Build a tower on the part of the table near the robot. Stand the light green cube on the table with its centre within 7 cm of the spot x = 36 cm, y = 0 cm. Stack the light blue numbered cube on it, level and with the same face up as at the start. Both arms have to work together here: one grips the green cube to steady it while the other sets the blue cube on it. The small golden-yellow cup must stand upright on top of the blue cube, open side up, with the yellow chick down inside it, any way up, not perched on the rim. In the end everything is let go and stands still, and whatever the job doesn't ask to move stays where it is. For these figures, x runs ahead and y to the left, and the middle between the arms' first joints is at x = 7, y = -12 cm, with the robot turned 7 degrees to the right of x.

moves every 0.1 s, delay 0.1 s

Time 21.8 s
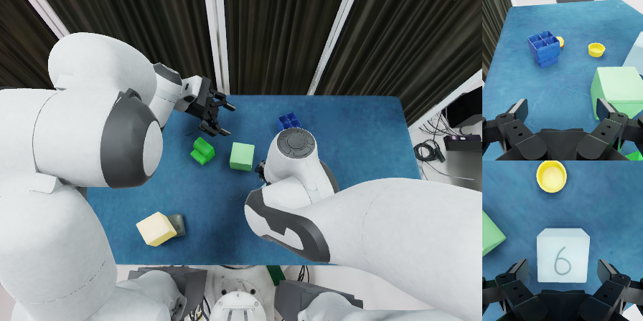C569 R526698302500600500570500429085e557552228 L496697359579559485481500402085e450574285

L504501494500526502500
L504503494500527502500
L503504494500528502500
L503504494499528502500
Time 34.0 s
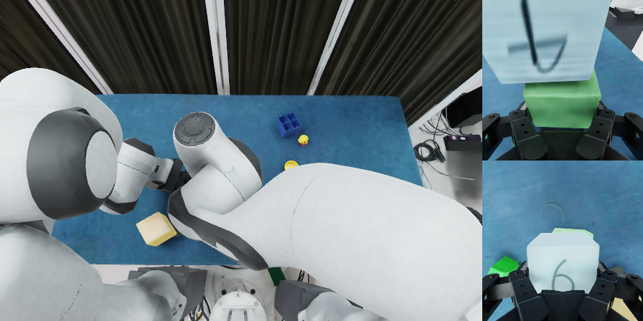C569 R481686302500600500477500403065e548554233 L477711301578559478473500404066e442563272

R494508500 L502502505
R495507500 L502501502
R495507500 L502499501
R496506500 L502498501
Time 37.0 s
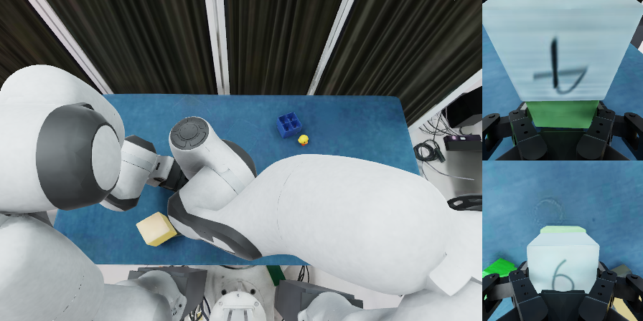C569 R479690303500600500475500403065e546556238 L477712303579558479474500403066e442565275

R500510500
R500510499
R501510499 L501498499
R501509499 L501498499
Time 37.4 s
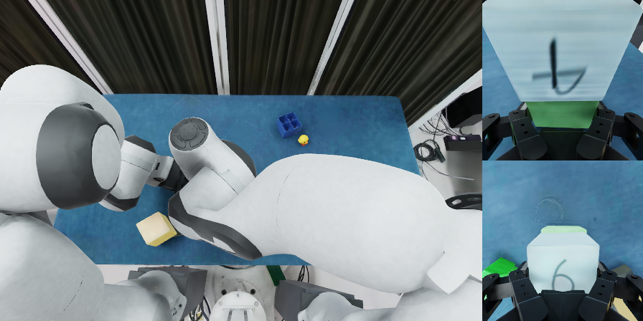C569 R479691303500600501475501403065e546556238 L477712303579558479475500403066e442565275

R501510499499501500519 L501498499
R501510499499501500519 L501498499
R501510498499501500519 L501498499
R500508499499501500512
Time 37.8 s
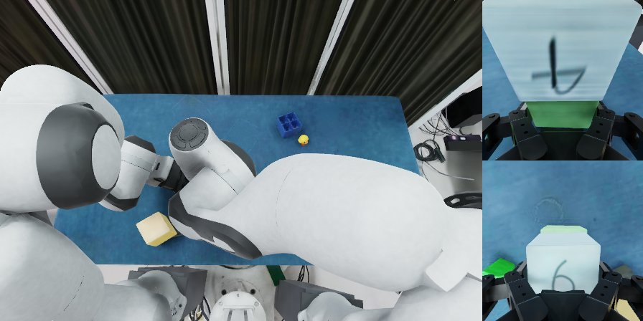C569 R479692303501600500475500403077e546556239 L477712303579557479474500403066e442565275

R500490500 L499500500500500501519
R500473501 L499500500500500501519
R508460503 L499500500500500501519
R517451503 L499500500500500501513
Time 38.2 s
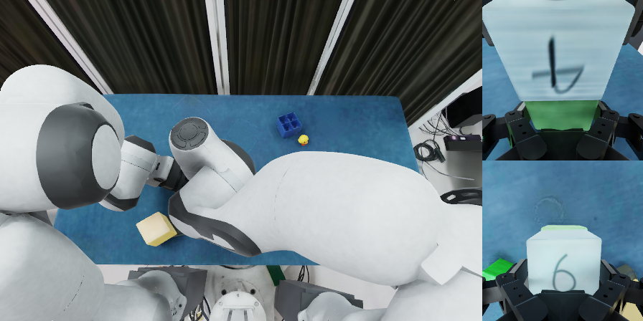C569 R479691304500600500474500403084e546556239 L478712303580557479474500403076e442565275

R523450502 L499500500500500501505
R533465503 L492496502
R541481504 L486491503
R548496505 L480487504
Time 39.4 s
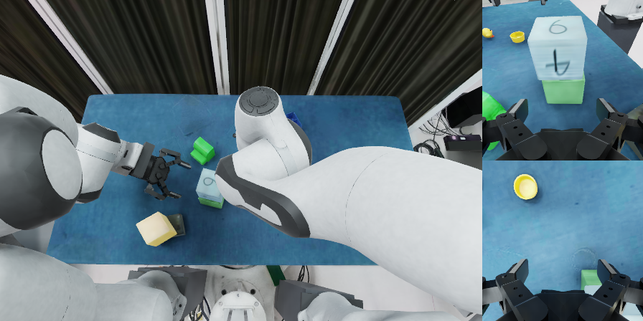C569 R512686316502600500473500404083e555553232 L460698309580557481474503403085e435559265

R542515510500498503494 L467469506497500502500
R542516511 L472472505497501502500
R542517512 L476476504497501502500
R542518512 L478480503496501502500
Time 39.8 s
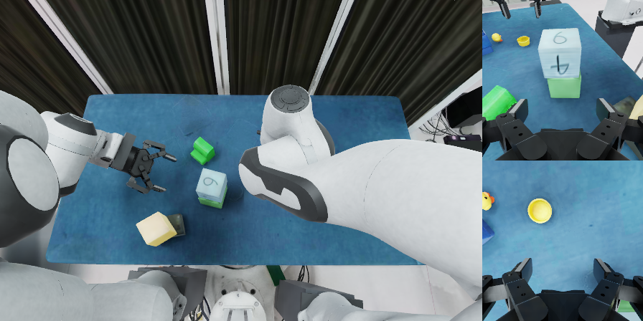C569 R526690320501600500473501404075e557553234 L451689311580557481475504403085e432557259

R540522512500498502492 L485488501496501502500
R535524511500498501492 L490494499496500502500
R530524509 L494499497496500502500
R524522507 L496501496496501502500
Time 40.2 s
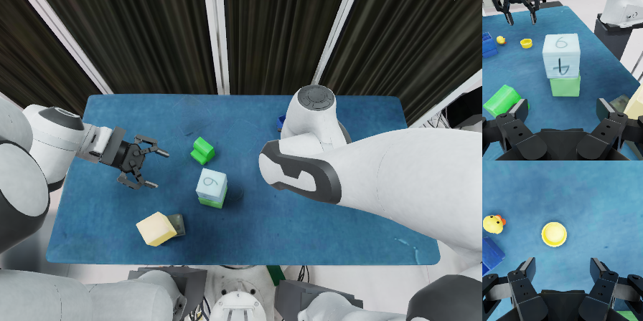C569 R538695324501600500472500404067e559555239 L447685312580556481475504403085e431556257

R516515505 L496501496496501502500
R510514504 L496501497496501502500
R505513504 L496501497497501502500
R504513504 L496501497497501502500
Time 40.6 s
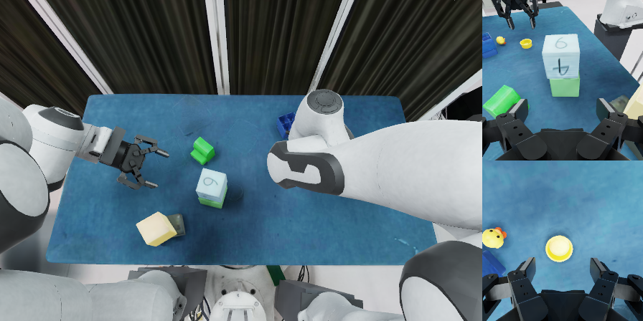C569 R543700325500600500472500404067e560556244 L447685312580556481475503403085e431556257

R504513504 L496501497497501502500
R504513504 L496501497497501502500
R505512504 L496501497497501502500
R505512504 L497501498497500502500
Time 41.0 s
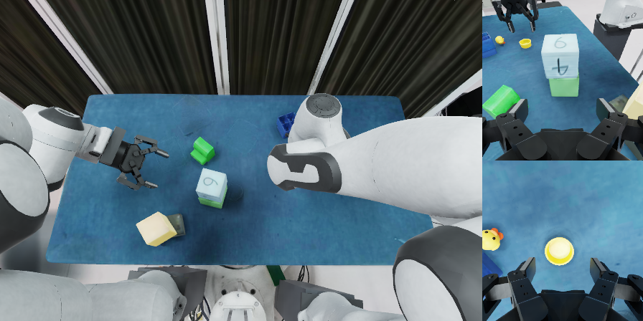C569 R543704325500600500473500404067e559558247 L447685312580557480474503403085e431556257

R505511504 L498500499
R504508504
R504505504
R504503504
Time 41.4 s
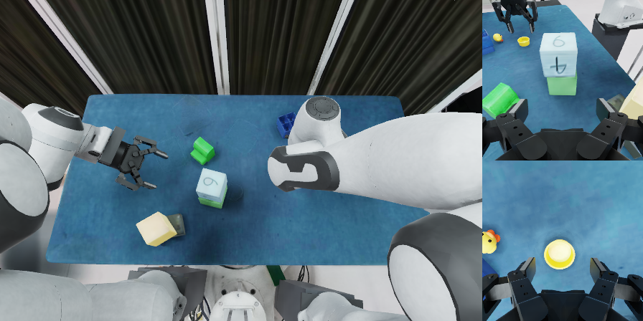C569 R543707325500600500473500404067e559559249 L446685311579557479474501403085e431556257

R504501504
R504501503
R504501503
R504501503
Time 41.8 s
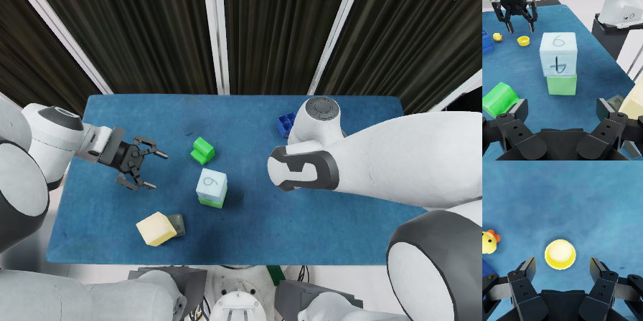C569 R543707325500600500473500404067e559559250 L446685311579557479474500403085e431556257

R504501503
R504501503
R503501502
hold
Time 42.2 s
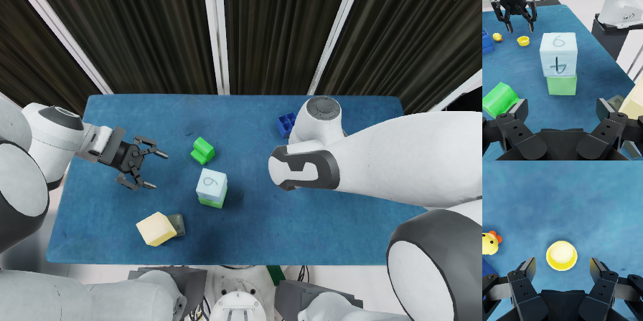C569 R544707325500600500473500404067e560559250 L446685311579557479474500403085e431556257

hold
R498500500
R497500500
R497500500
R498500500
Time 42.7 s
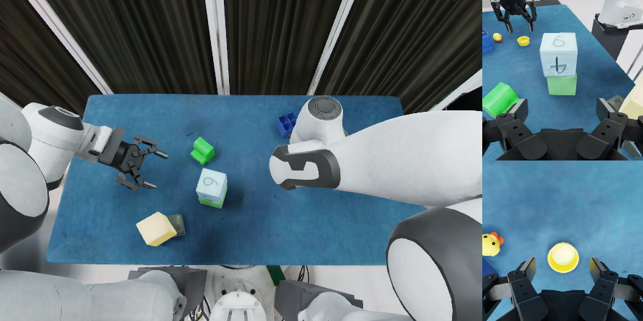C569 R545707326500600500474500403067e560559250 L446685311579557479474500403085e431556257

hold
hold
hold
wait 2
R498509500
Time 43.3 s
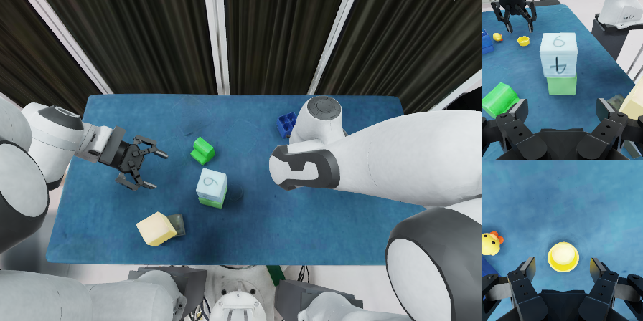C569 R545707326500600500475500403067e559559250 L446685311579557479474500403085e431556257

R498518500
R499524500
R500526500
R500523500
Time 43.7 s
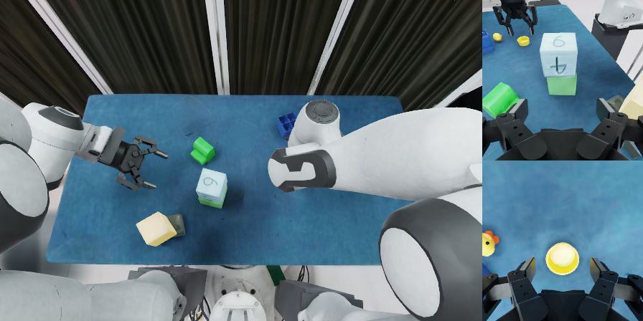C569 R544711326500600500475500403067e559561253 L446685311579557479474500403085e431556257

R500519501
R499511502
R499505502
R499501502
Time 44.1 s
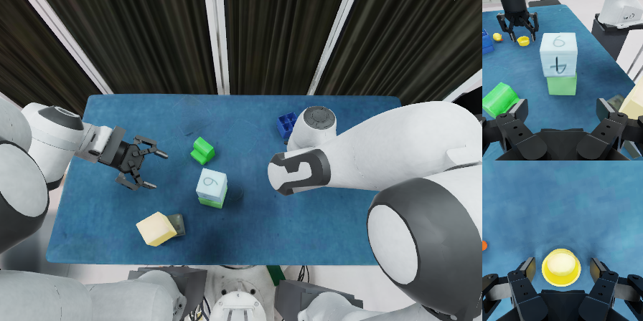C569 R544717325500600500475500403067e558564258 L446685311579557479474500403085e431556257

R500499502
R500499501500502500460
R500499500500502500460
R500500499500502500460
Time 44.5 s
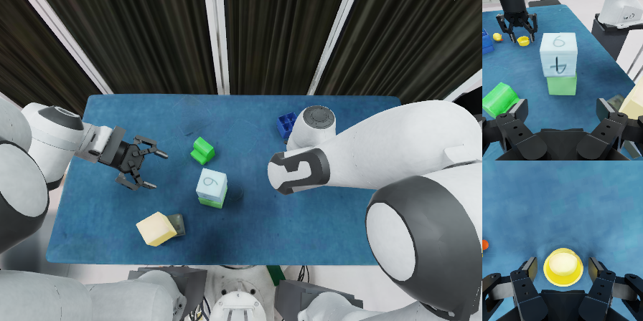C569 R544717326500600500476500403059e558564258 L446685311579557479474500403085e431556257

R500500499500502500460
R500500499500502500460
R500500499500502500460
R498485498500502500460
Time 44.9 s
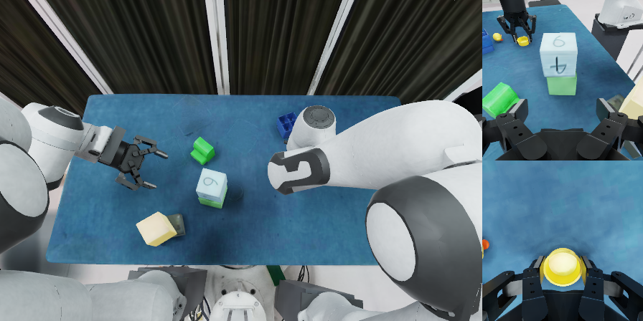C569 R544717326500600500476500403043e558564258 L446685311579557479474500403085e431556257

R497469498500502500460
R487449494
R478432489
R462427481
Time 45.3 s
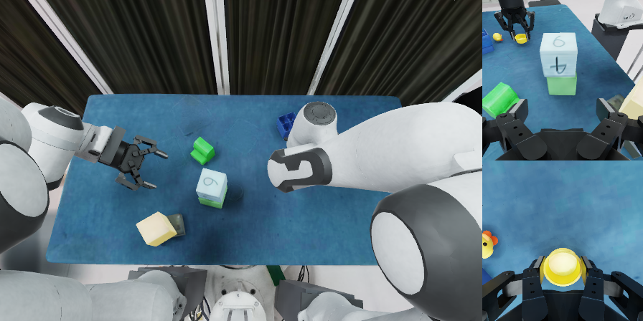C569 R543711327500600501475501403043e558562254 L446685311579557479474500403085e431556257

R451429473
R449444468
R452458466
R458469467
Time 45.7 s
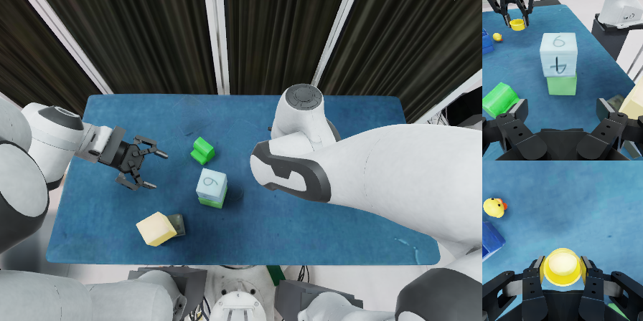C569 R529693325500600502475502403043e557555240 L446685311579557479474500403085e431556257

R473480474497502500490
R474482476497502500490
R472481476497502500490
R465477475
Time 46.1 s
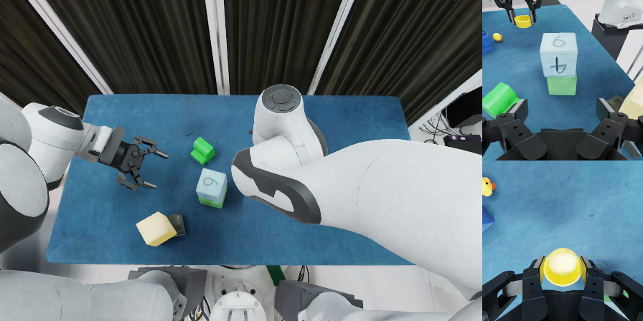C569 R518687320500600502475502403043e556553233 L446685311579557479474500403085e431556257

R471479479
R469477479
R468476479
R463474477
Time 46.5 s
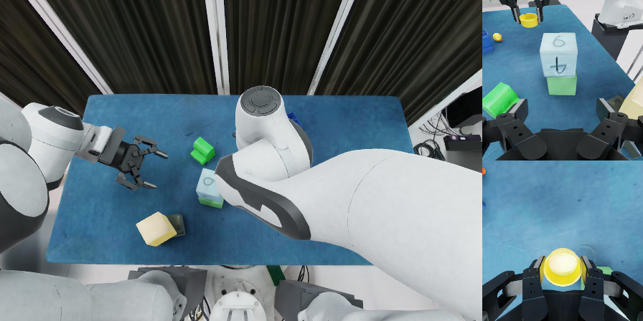C569 R509683316500600502475502403043e554553230 L446685311579557479474500403085e431556257

R471478480
R469478479
R468477479
R464476478
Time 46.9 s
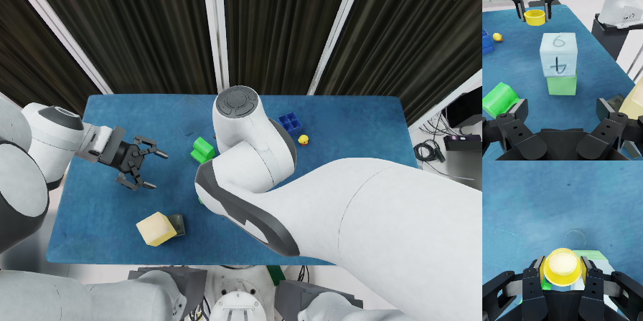C569 R498678312500600502475502403043e553552227 L446685311579557479474500403085e431556257

R472479481
R470483479
R470486479
R469489479
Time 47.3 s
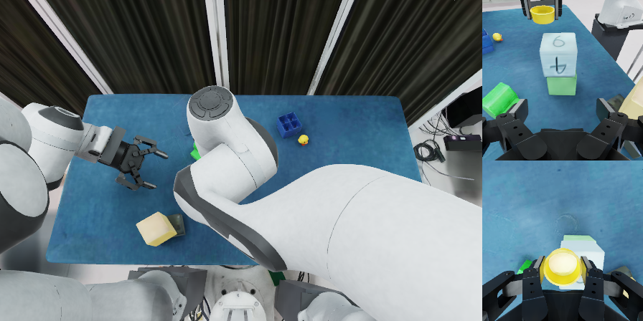C569 R488674308500600502475502403043e552552226 L446685311579557479474500403085e431556257

R471490480
R480499485
R488507489497501500490
R495513492497501499490
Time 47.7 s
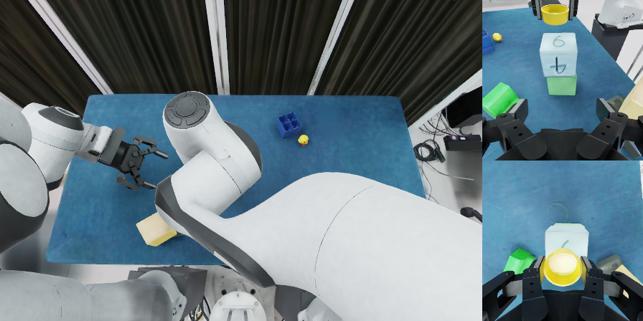C569 R480672304499600502475502403043e551552226 L446685311579557479474500403085e431556257

R497514495
R496513496
R496511497
R496510497
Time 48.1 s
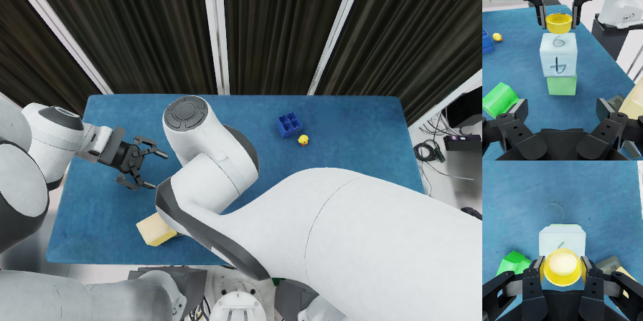C569 R480676303500600500474500403043e550553228 L446685311579557479474500403085e431556257

R496509497
R496507497
R497504497
R498502497
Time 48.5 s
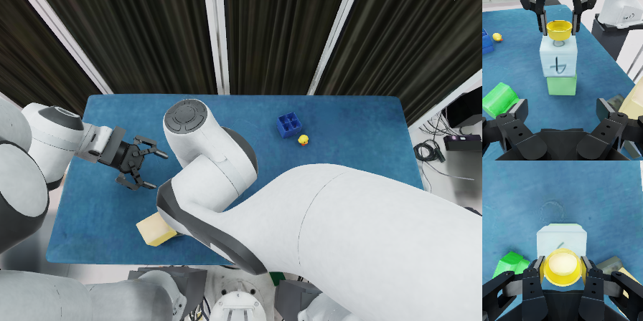C569 R479678303500600500474500403043e549553230 L446685311579557479474500403085e431556257

R498500497
R498500497
R498500497
R499500497
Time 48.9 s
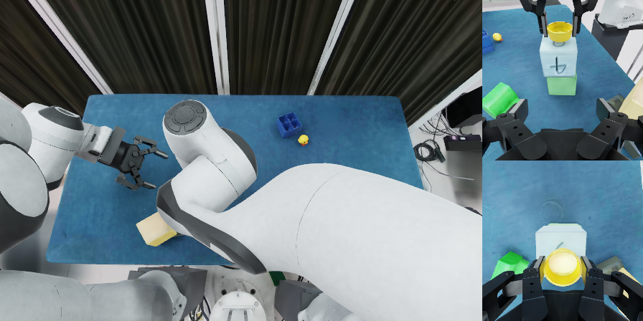C569 R479678303500600500474500403043e549554231 L446685311579557479474500403085e431556257

hold
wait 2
R502501500
R505503501
R506506502
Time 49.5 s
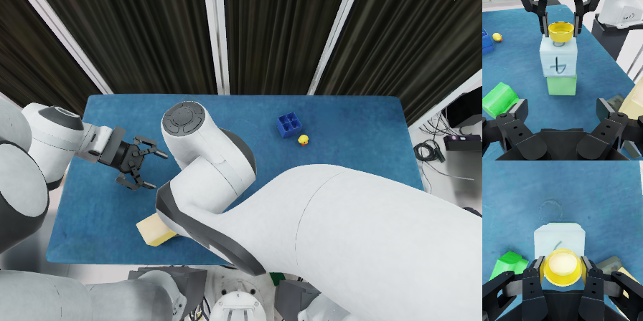C569 R479679303500600500474500403043e549554231 L446685311579557479474500403085e431556257

R507508503
R507511503
R507512502
R506509502
R506506502
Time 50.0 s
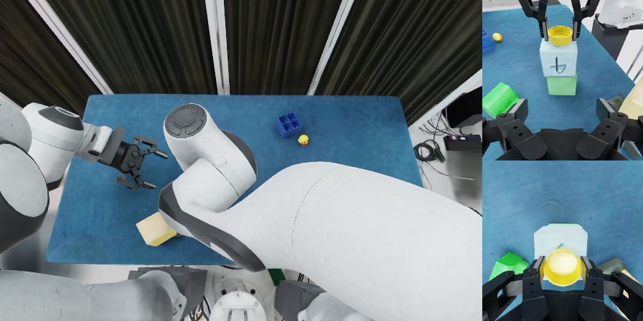C569 R479681303500600500475500403043e549554232 L446685311579557479474500403085e431556257

R506503502
R506502502
R506502502500501500521
R506502502500501500521
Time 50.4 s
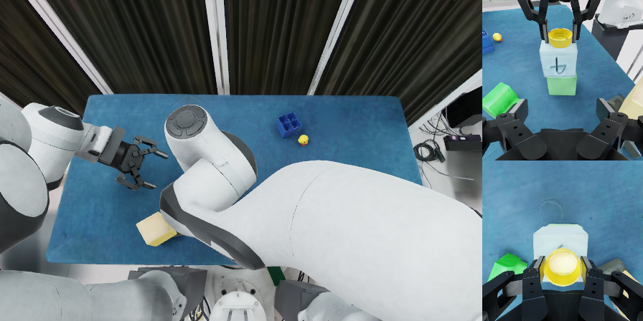C569 R479682303500600500475500403043e548554233 L446685311579557479474500403085e431556257

R506502502500501500521
R506502501500500500513
R506487502500500500505
R507472502
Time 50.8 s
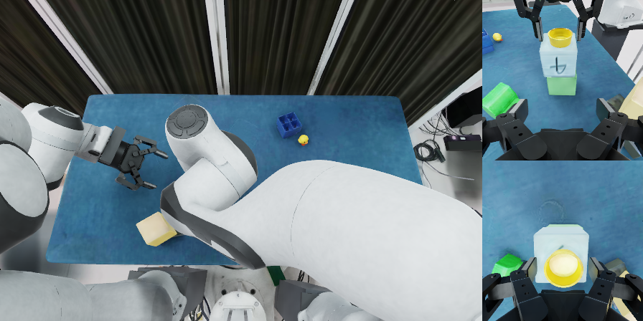C569 R480682303500600500474500403064e549554232 L446685311579557479474500403085e431556257

R518468509500502500500
R530467515500503500500
R538472517499504500500
R543482518498504500500
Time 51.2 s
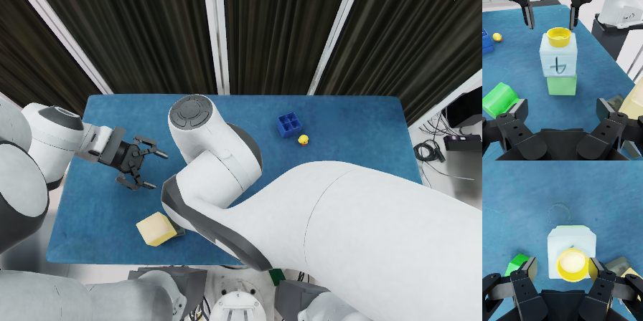C569 R483676308500600502471502404064e550553230 L446685311579557479474500403085e431556257

R545491517497504500500
R546497516497504501500
R533498508496502501500
R533499508497502501500
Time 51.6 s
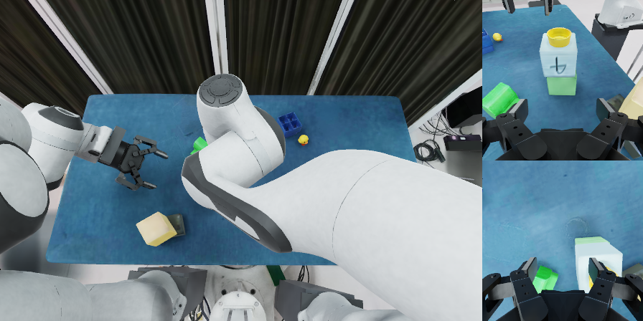C569 R497674317501600502465502406064e553553229 L446685311579557479474500403085e431556257

R533499510497502501500
R538500514497503501500
R530499510498502501500
R532500512498502501500
